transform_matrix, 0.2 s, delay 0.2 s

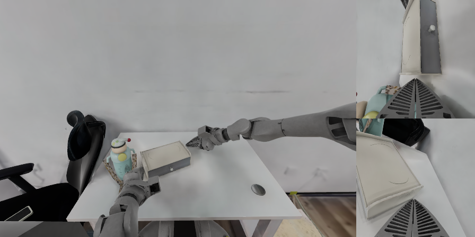R 425 -35 67, 44 68 -59, 87 -16 46, 0. L 246 198 67, 91 10 -41, -38 -19 -90, 0. Base. Camera -243 25 585, 89 0 -46, -1 -100 -1
right matrix: -0.216 0.873 0.436 0.425 0.714 -0.163 0.681 -0.035 0.666 0.459 -0.589 0.067; gripper: 0.000
left matrix: 0.165 -0.383 0.909 0.246 -0.977 -0.187 0.099 0.198 0.132 -0.905 -0.405 0.067; gripper: 0.000
base: 0.000 0.000 0.000

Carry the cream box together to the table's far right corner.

right matrix: -0.215 0.874 0.435 0.420 0.713 -0.164 0.682 -0.022 0.667 0.457 -0.588 0.066
left matrix: 0.167 -0.382 0.909 0.267 -0.977 -0.187 0.101 0.200 0.131 -0.905 -0.405 0.067
